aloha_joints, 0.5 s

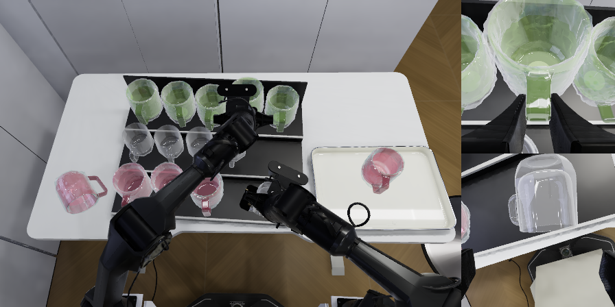R joints 51 82 -68 -8 66 74, 221 -78 156, 27 10 -96, -35 -91 -20, 99. L joints -43 119 -119 29 57 -50, 470 -20 192, 71 -8 -70, -5 -100 6, 18. Camera -7 -7 881, 46 3 -89, 2 -100 -2
[-0.750, 2.080, -2.077, 0.498, 0.993, -0.871, 0.18, 0.892, 1.426, -1.194, -0.131, 1.149, 1.292, 0.99]

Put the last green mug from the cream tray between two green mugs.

[-0.758, 2.128, -2.067, 0.542, 0.988, -0.883, 0.00, 1.094, 1.466, -1.108, -0.473, 1.136, 1.496, 1.00]
